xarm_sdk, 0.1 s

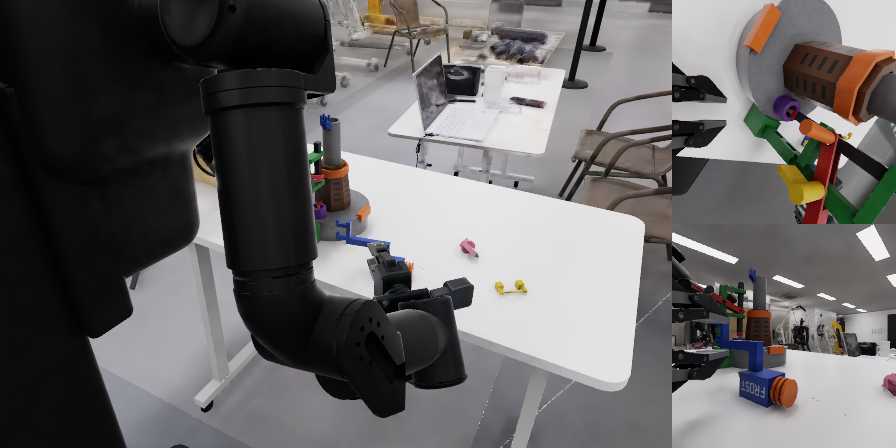R 347 -170 78, 67 74 0, 1 -1 -100, 31. L 394 125 56, 1 -76 -65, -82 -37 43, 20. Camera -345 -555 631, 70 48 -52, 56 -83 -1
right.set_servo_cartesian([347.1, -169.6, 77.6, -89.8, -0.8, -41.9])
right.set_gripper_position(248)
left.set_servo_cartesian([394.1, 125.0, 55.7, 146.8, -38.9, -43.3])
left.set_gripper_position(157)

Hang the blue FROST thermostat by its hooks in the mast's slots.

right.set_servo_cartesian([349.1, -167.6, 70.2, -89.7, -0.5, -42.7])
right.set_gripper_position(253)
left.set_servo_cartesian([394.3, 125.2, 55.6, 146.8, -38.9, -43.4])
left.set_gripper_position(153)
